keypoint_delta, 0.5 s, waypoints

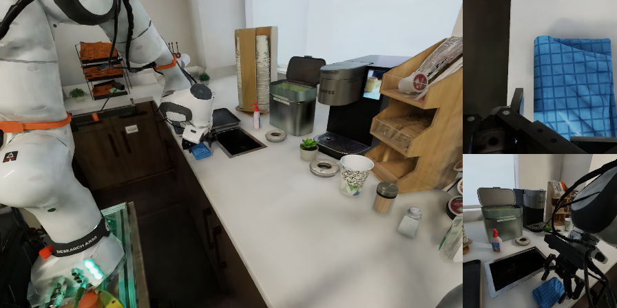R -181 461 880, -22 85 49, 92 1 40, 88. Camera 484, -4 49 87, 100 9 0

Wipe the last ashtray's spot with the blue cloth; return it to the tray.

R499500501557501522446501474
